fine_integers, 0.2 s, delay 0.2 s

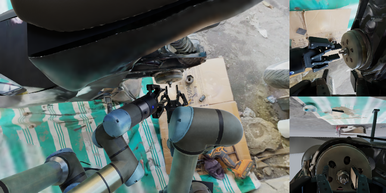R 517 -80 304, 98 20 -1, -20 98 2, 47. L 448 -35 427, 50 -49 -71, 86 29 41, 44. Camera 270 24 1219, 20 2 -98, 11 -99 0
51719,-8046,30409,-1385,15757,1732,4654,44829,-3487,42691,15214,18139,-712,4421

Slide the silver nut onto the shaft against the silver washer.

46871,-11557,25932,-149,18257,323,4645,44823,-3493,42688,15204,18146,-717,4380
